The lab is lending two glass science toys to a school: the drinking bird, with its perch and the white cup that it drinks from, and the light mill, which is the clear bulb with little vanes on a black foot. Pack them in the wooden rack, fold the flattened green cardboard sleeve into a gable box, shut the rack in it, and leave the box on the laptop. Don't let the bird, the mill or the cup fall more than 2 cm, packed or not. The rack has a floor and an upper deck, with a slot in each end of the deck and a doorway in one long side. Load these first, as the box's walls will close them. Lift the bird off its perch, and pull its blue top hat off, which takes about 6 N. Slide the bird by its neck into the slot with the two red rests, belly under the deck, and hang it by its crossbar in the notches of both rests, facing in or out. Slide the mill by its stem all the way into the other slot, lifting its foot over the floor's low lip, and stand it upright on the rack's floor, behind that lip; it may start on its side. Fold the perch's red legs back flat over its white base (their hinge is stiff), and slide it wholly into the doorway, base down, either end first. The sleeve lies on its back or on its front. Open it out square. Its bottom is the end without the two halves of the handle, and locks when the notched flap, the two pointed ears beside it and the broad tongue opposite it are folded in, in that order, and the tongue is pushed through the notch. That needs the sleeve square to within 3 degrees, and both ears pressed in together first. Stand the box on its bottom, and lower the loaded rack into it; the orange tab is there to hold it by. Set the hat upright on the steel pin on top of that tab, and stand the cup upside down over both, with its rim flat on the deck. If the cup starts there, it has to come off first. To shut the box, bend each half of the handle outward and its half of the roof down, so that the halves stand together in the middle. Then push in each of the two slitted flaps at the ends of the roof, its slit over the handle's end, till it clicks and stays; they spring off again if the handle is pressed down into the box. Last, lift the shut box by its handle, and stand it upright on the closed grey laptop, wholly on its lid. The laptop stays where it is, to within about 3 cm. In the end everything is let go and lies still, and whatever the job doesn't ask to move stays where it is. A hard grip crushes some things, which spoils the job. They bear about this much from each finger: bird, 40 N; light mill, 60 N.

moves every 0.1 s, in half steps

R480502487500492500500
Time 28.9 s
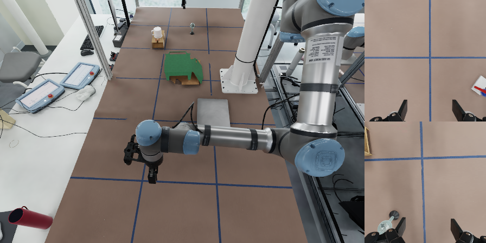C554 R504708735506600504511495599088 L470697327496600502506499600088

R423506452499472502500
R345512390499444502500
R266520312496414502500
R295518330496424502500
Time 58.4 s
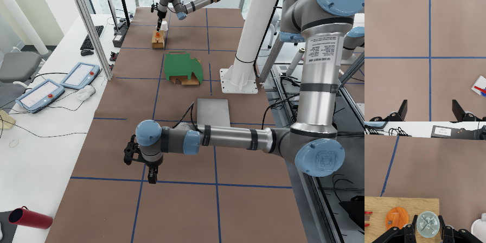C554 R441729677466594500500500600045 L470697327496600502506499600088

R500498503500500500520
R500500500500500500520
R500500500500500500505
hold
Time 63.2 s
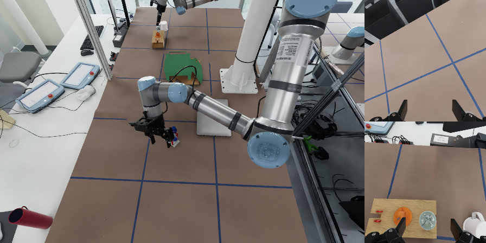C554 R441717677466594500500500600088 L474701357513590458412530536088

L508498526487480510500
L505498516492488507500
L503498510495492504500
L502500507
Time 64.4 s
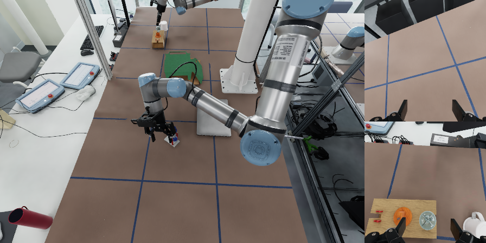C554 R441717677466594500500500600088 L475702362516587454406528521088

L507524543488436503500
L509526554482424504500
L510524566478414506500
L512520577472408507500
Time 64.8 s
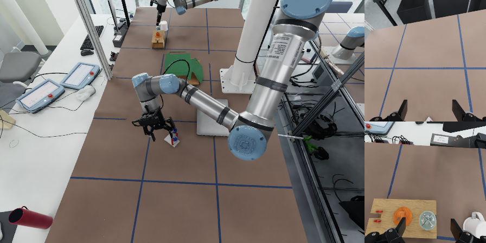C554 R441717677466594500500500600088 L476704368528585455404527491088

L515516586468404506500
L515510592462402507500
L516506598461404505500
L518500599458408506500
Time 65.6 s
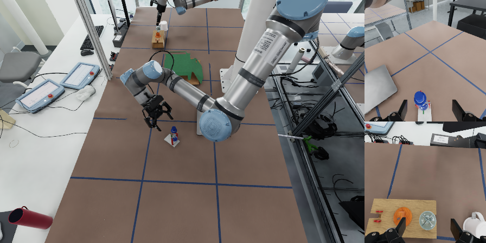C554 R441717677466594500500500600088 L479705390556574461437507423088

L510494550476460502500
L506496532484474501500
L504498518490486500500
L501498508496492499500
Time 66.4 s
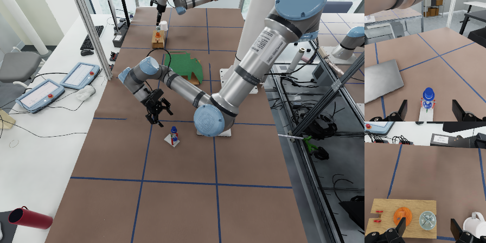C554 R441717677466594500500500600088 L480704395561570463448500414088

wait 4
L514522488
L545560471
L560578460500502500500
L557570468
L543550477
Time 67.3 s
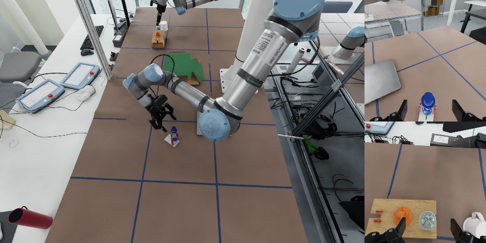C554 R441717677466594500500500600087 L485711391561571463448500415088

L527530488
L514516495
L508508499
L504504501
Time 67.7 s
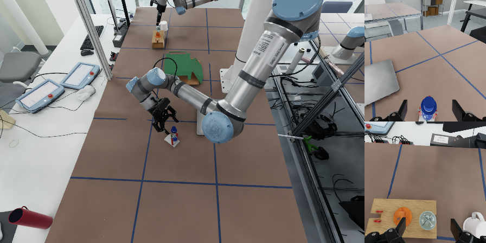C554 R441717677466594500500500600087 L488714390561570463448500415088

hold
hold
hold
hold
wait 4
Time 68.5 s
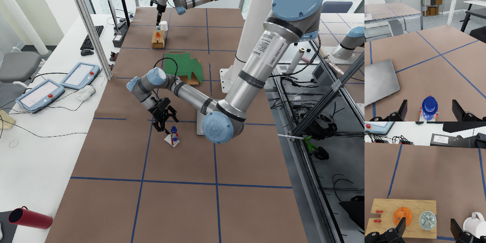C554 R441717677466594500500500600087 L488714391561570463448500415088

hold
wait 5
L500500500500500500460
L500500500500500500460
L500500500500500500460
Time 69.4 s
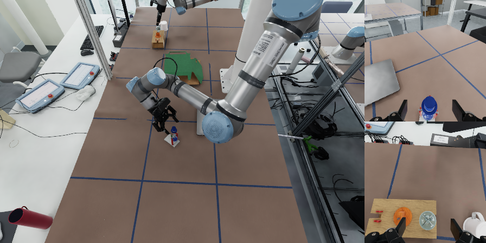C554 R441717677466594500500500600087 L488714390561570463448500415083

hold
L500500500500500500460
L500500500500500500460
L500500500500500500460
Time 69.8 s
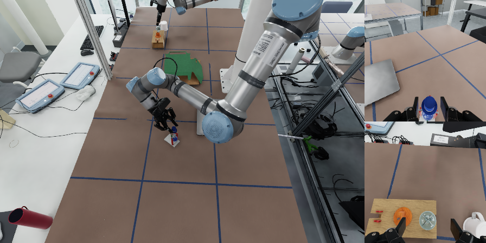C554 R441717677466594500500500600087 L488714390561570463448500415045

L500500500500500500460
L500500500500500500460
L500500500500500500472
L500500500500500500478
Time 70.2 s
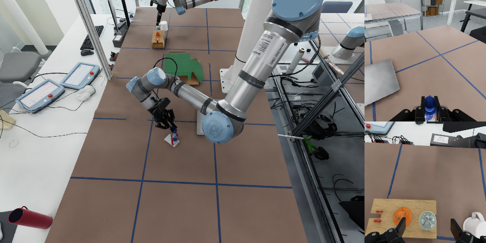C554 R441717677466594500500500600087 L488714390561570463448500415022

L500500500500500500478
L500480500500500500478
L500460500
L500424500
L499396502
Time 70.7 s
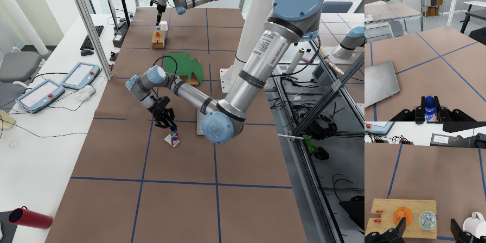C554 R441717677466594500500500600087 L488711390561570463448500415022

L499376502
L500364503
L500392503
L500424503
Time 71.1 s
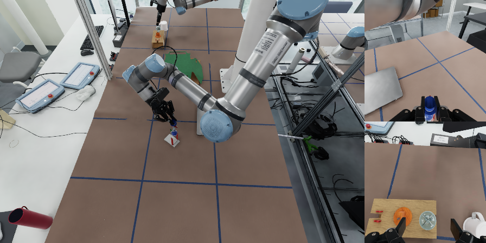C554 R441717677466594500500500600087 L488696390561570463448500415022

L500456503
L500478503
L499490502
hold
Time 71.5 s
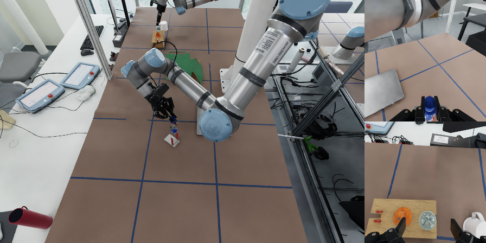C554 R441717677466594500500500600087 L488691390561570463448500415022

L500506500
L500508500
L500508500
L500508500
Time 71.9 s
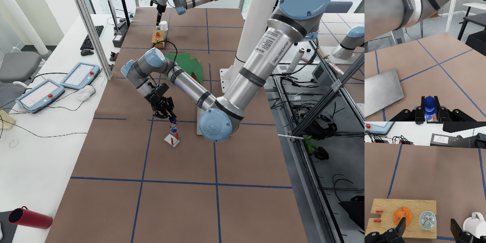C554 R441717677466594500500500600087 L488691390560571463447500415022

L501508498
L503506500
hold
hold
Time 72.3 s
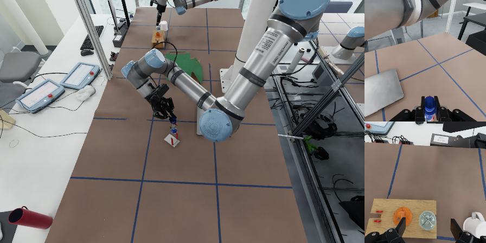C554 R441717677466594500500500600087 L488692390560571463448500415022

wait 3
L498498503502502501490
L493502512509510502490
L486506525517520501490
L479514544530534500490
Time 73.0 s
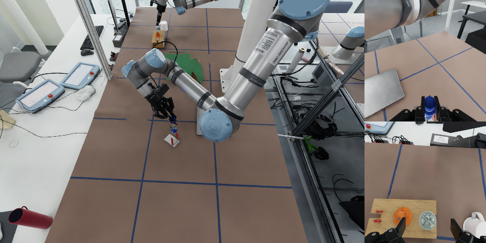C554 R441717677466594500500500600087 L487692391559572463445502417022

L472518564543548500490
L466522585554564498490
L463522605563578500490
L461522624571590499490
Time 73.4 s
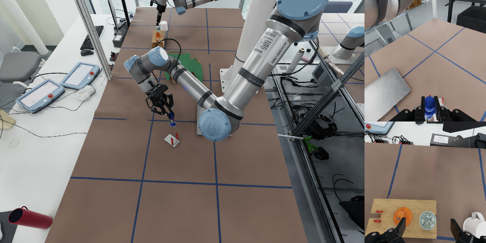C554 R441717677466594500500500600087 L484695400551579465427518434022

L461520641576602500490
L464514656578610499490
L469508670580618500490
L476500680580626500490
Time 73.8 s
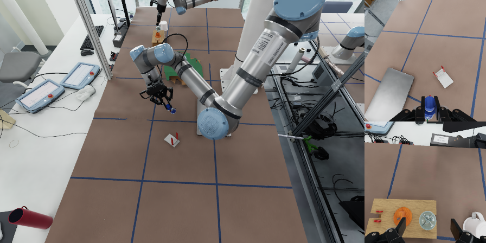C554 R441717677466594500500500600087 L479697418538589473408533479022

L485490685579630502490
L494482686578632504490
L504474686574630506490
L512468680570626508490
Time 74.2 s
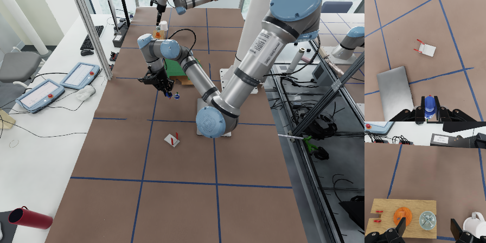C554 R441717677466594500500500600087 L478696439526596486413529540022

L520464669564620511490
L525460655559612512490
L529460637550600513490
L528462619543586513490
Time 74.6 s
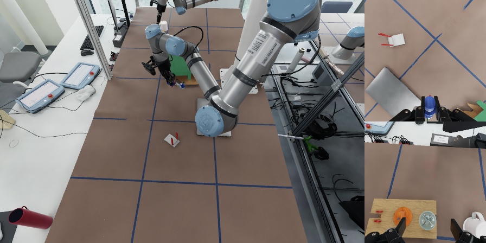C554 R441717677466594500500500600087 L481692458518598500441511580022

L526466595534570511490
L521474571526552509490
L515480546516534505490
L508488529510520503490
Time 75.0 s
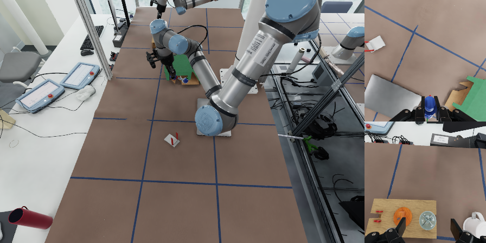C554 R441717677466594500500500600087 L483689467516598508461499592022

L505492516506510502490
L503494510504506501490
L501496506
L499496504
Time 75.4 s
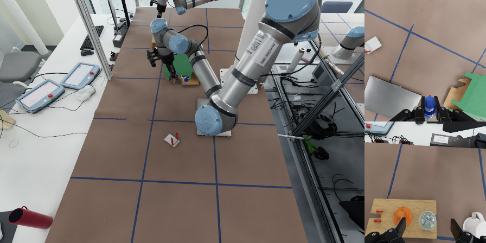C554 R441717677466594500500500600087 L484688468516598509464497593022

hold
hold
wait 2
L498500503500502500490
L494502515503508502490
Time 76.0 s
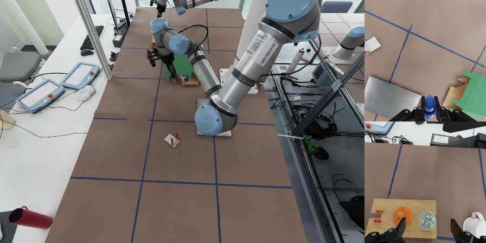C554 R441717677466594500500500600087 L484688469515598510465496594022

L486504535509520504490
L478508556515534506490
L471510581523550510490
L466512605530566513490
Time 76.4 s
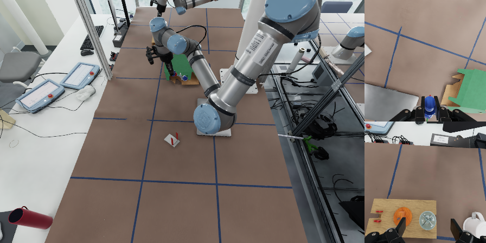C554 R441717677466594500500500600087 L481688475514598514477490597022

L462512627537578518490
L461510644541590521490
L465508659546600525490
L469504667550610530490
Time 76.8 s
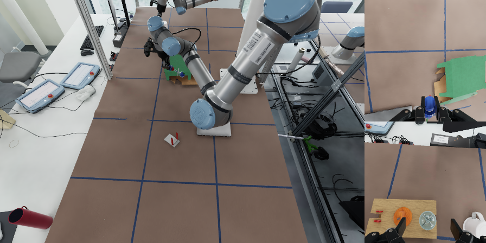C554 R441717677466594500500500600087 L476689491513596525514473595022

L475502675552616534490
L484498676555620540490
L493494675557622544490
L501490671558622546490
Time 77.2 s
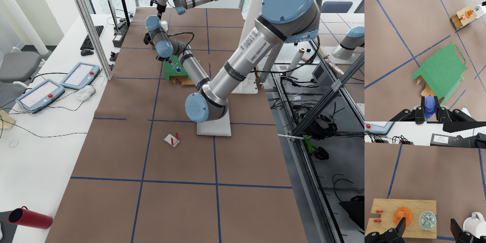C554 R441717677466594500500500600087 L473688512514591540561460569022

L509486663558622549490
L518482652558618552490
L525482639557614554490
L530480626556606552490
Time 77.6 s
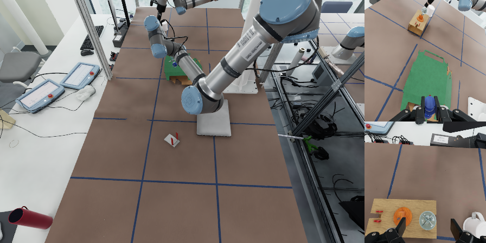C554 R441717677466594500500500600087 L474686530519582553592466520022

L534482611552598550490
L536482598549588547490
L536484582543578543490
L534488568538566536490
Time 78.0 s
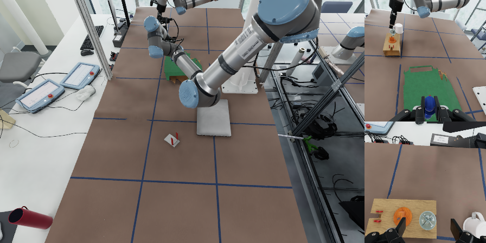C554 R441717677466594500500500600087 L478683542525575561597485478022

L528492552530552530490
L522494537523538523490
L515498524515524514490
L510500513508514509490
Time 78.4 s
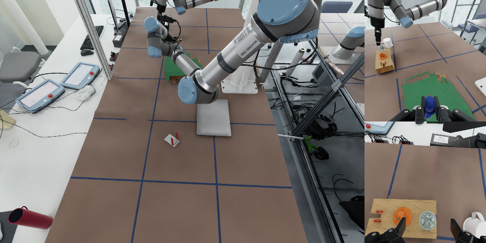C554 R441717677466594500500500600087 L480682547529571564592499461022

L507502508505508504490
L506504505
L505504504
L503504502
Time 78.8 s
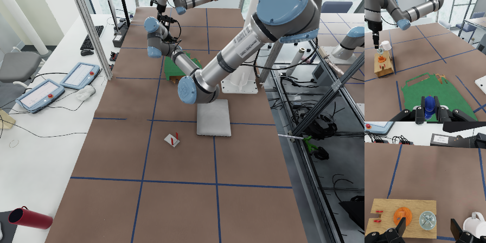C554 R441717677466594500500500600087 L481682548529570565591501458022

L502504501
hold
hold
hold
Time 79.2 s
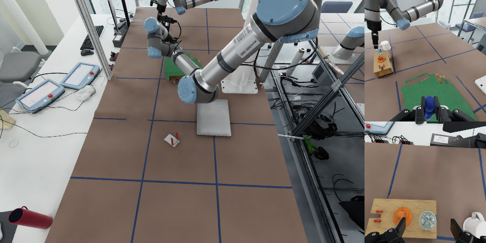C554 R441717677466594500500500600087 L481682548530570565591500458022

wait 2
R498500489500496503500
R494502455501486508500
R489506402499470517500
R489508336498450529500
R495506268497434540500
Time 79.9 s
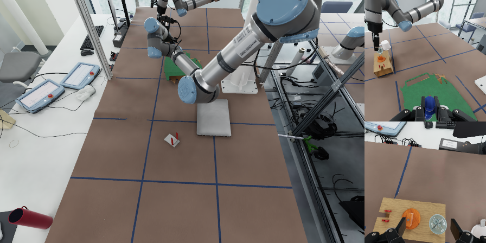C554 R440718667461592496489499599087 L481682548530570565591500458022

R509496203490420553500
R515494252490434543500
R537480217483428549500
R536480291485448536500
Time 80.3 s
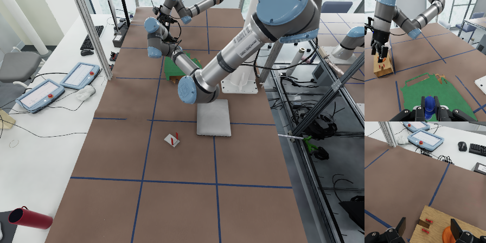C554 R441718636447582479460498592087 L481682548530570565591500458022

R562464246478440546500
R554468307482456534500
R587448260472446544500
R621426228463442549500
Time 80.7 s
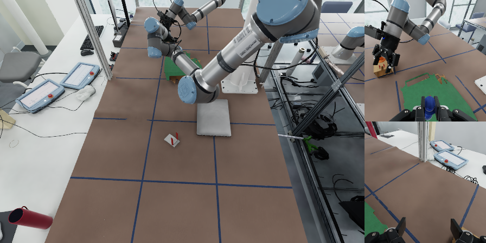C554 R448714609441570460442497581087 L481682548530570565591500458022

R607434277466452542500
R637414263458450546500
R605432331466464532500
R629414324459464534500
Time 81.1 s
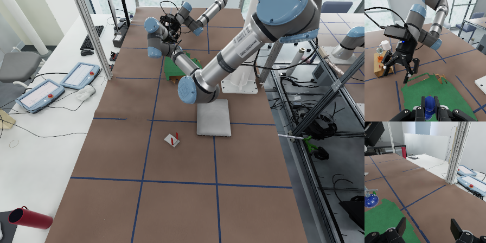C554 R462705581441552438427497568087 L481682548530570565591500458022

R643402332455464533500
R652392339450466532500
R644396363451472528500
R615414399461480521500
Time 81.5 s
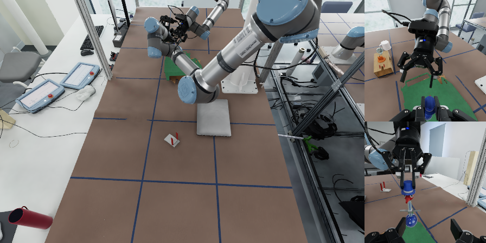C554 R479694562445531423418499558087 L481682548530570565591500458022

R578442436472486514500
R548464463484492508500
R525480481492496504500
R513490490
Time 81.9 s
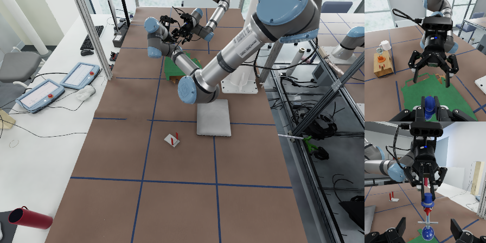C554 R486688557447522418416500554087 L481682548530570565591500458022

R506494495
R504496498
hold
hold
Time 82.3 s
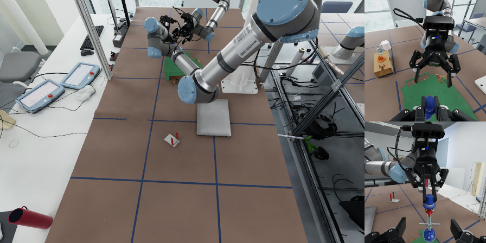C554 R487687556447521418416500554087 L481682548530570565591500458022

hold
hold
hold
hold
R493504492500500500474
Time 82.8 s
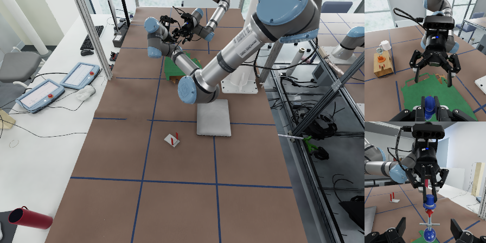C554 R487687556447521418416500554087 L481682548530570565591500458022

R486506485500500500474
R481508478500500500474
R478508473
R478508473500500500483
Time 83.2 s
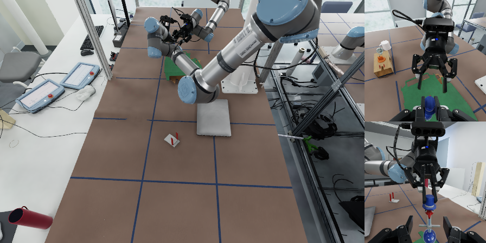C554 R485688554447521418416500554062 L481682548530570565591500458022

R479506474
R481506478
R485506481500500500474
R486506482500500500474
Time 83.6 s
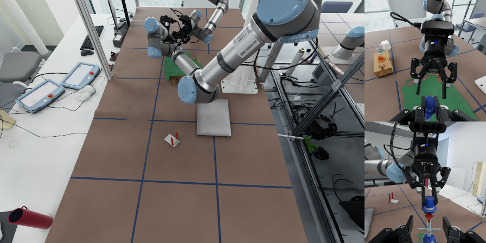C554 R483689551447521418416500554061 L481682548530570565591500458022

R486504482500500500474
R486504485
R486504485500500500484
R488504486
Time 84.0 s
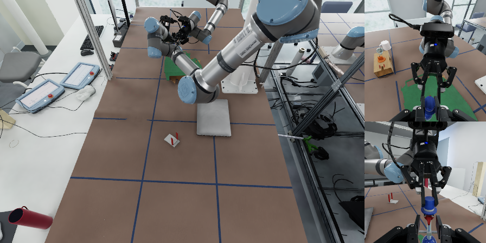C554 R482690550447521418416500554035 L481682548530570565591500458022

R490504487
R490502487
R490502490
R492502491
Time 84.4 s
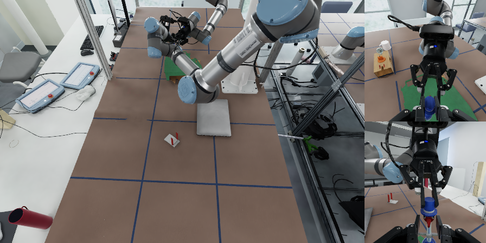C554 R481690548447521418416500554036 L481682548530570565591500458022

R492502491
R493502492
R493502492
R493502492
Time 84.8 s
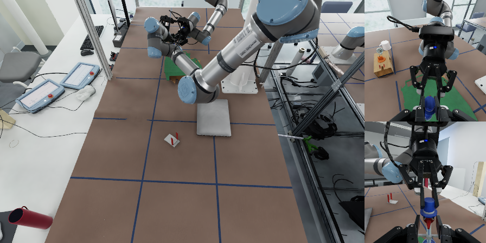C554 R480690547447521418416500554036 L481682548530570565591500458022

R493502492
R493502492
R492502491
R492502491
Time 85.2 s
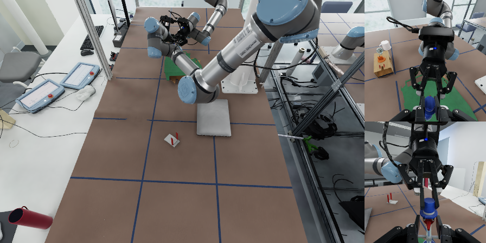C554 R480690547447521418416500554036 L481682548530570565591500458022

R492502491
R492502494
R494500495
R495500496
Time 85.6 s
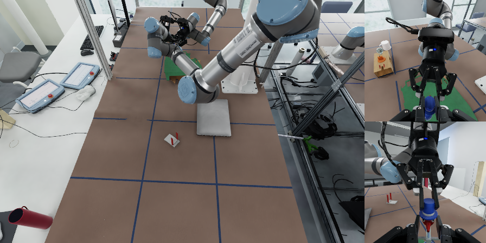C554 R479691546447521418416500554036 L481682548530570565591500458022

hold
hold
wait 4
R502500501500500500464
R502500501500500500464
